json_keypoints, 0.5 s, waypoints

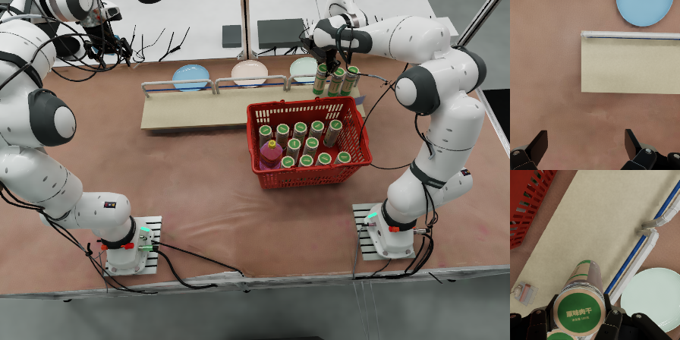R 628 -330 229, -1 -1 -100, 86 51 -1, 53. L 549 496 398, -9 0 -100, 1 -100 0, 89. Camera -293 11 1165, 44 -1 -90, -6 -100 -2
{"right": {"points": [629.0, -328.2, 348.9, 596.2, -348.3, 229.4, 659.5, -311.0, 228.4]}, "left": {"points": [560.4, 495.8, 517.4, 550.0, 441.5, 397.8, 548.4, 550.3, 398.0]}}

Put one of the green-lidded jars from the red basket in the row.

{"right": {"points": [640.3, -339.3, 322.6, 626.8, -351.3, 202.9, 653.2, -331.6, 202.4]}, "left": {"points": [560.4, 495.8, 517.4, 550.0, 441.5, 397.8, 548.4, 550.3, 398.1]}}
